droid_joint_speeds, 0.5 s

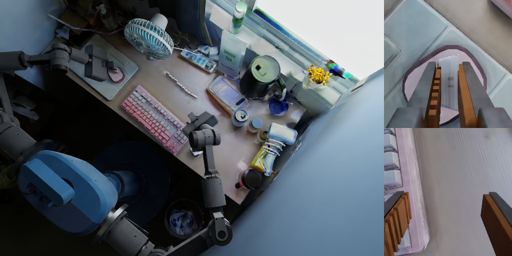R joints 1 70 -66 -75 -66 147, 495 -139 105, 11 46 -88, 97 -23 0, 39. L joints -3 32 -106 -92 64 2, 450 291 99, 31 -35 -88, -76 -65 -1, 8. Camera 304 -301 1421, 12 11 -99, 63 -78 -1

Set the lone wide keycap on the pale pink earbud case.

[0.00, 0.00, 0.00, 0.00, 0.00, 0.00, 0.42, 0.06, -0.07, -0.03, 0.01, -0.04, 0.07, 0.98]
